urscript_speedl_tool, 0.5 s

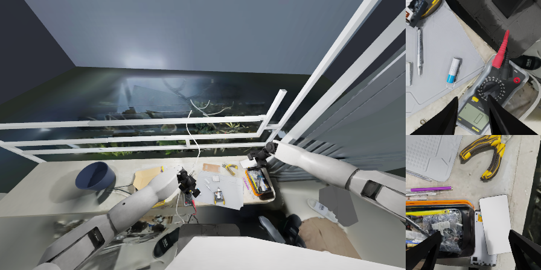R 381 789 375, -29 96 -5, -15 0 99, 84. L -73 829 195, 24 95 -21, -69 2 -72, 37. Base. Camera 918, 0 77 63, 100 -1 0

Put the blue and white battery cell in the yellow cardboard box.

speedl(in_tool([0.000, 0.000, 0.000, 0.00, 0.00, 0.00]), a=5) # right
rq_move(15) # right
speedl(in_tool([0.027, -0.049, 0.035, -0.12, -0.07, 0.26]), a=5) # left
rq_move(170) # left
set_base([0.000, 0.000, 0.000])
